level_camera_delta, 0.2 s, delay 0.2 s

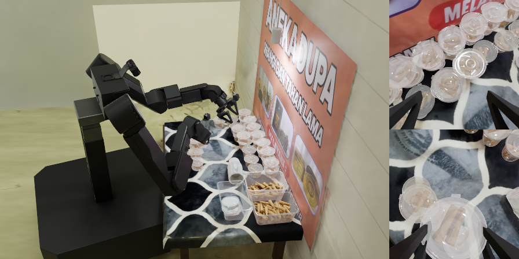R 39 1126 1552, 30 86 41, 78 2 -62, 62. L 209 1106 1731, 62 73 -29, -43 1 -90, 87. Camera 1264, 0 56 83, 100 0 0

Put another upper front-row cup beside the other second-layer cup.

R468537486499499499498 L529544499500495506501
